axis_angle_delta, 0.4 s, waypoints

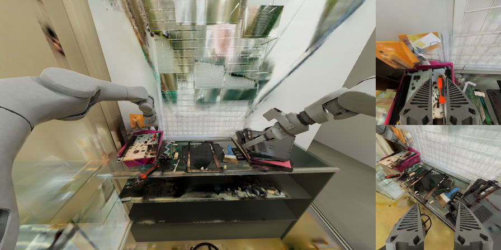R 553 -318 231, 50 40 -77, 61 -79 -1, 119. L 818 318 189, 59 20 -78, 12 -98 -16, 44. Base. Camera 52 26 572, 91 1 -41, 0 -100 -2

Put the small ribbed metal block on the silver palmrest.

right position: 0.0 0.0 0.0; gripper: 11.9
left position: 0.0 0.0 2.0; gripper: 4.6
base: 0.0 0.0 0.0
